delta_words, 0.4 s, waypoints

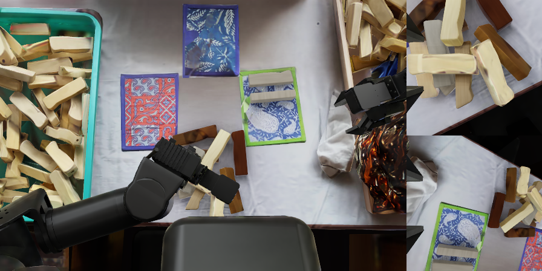R 310 977 226, -41 90 -15, -34 1 94, 55. L -47 1073 116, 1 100 0, -49 1 -87, 56. Camera 1171, 0 98 19, 100 0 0

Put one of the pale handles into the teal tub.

R tipaway 0 open 1 L right 1 down 35 tipnear 1 close 1
